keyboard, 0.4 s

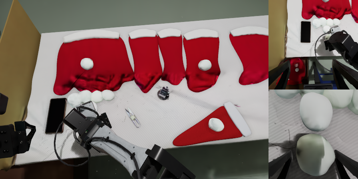R -174 721 198, -18 88 43, 91 -2 42, 78. L -301 428 98, -4 88 48, 99 -2 11, 80. Camera 748, -1 89 45, 100 1 0

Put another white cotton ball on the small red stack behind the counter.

R> x14 L> x1
